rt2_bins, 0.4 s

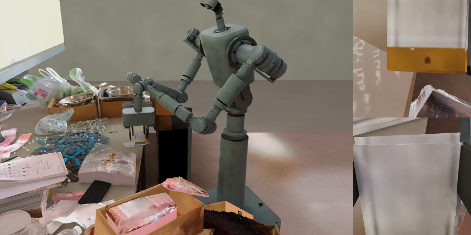R 510 -121 93, 0 1 -100, -99 15 0, 57. L 536 4 126, -5 -34 -94, -99 14 0, 81. Base. Head -6 55. Camera 873 1602 821, -30 -89 -34, -95 32 0

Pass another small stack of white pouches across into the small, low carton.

0 128 128 128 128 128 128 124 122 121 100 127 126 124 33 128 128 128 128 128
